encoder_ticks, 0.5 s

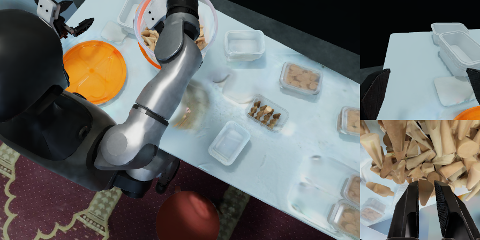R joints -108 -24 106 56 21 -22 84, 353 -87 156, -1 -18 -98, 65 75 -14, 15. L joints 2 12 26 -25 -6 33 -38, 300 215 107, 92 -25 -29, -25 -97 4, 82. Camera -7 -249 828, 20 10 -97, 44 -90 -1
822,1774,3259,2690,2284,1794,3006,15,2069,2185,2345,1765,1975,2420,1611,82

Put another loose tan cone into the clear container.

726,1800,3346,2774,2440,1731,3088,11,2069,2185,2345,1765,1975,2420,1611,82
